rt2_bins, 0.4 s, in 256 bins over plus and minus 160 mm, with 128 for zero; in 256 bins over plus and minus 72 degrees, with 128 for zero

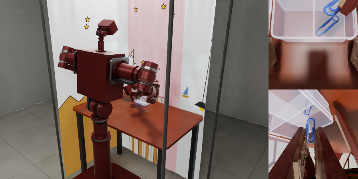R 539 125 49, 42 53 -74, -73 68 7, 6. L 559 160 21, -2 -53 -85, -100 9 -3, 64. Camera -1024 -1142 861, 72 60 -34, 64 -77 0

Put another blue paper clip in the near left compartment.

0 129 129 122 128 127 129 244 128 128 128 128 128 128 78
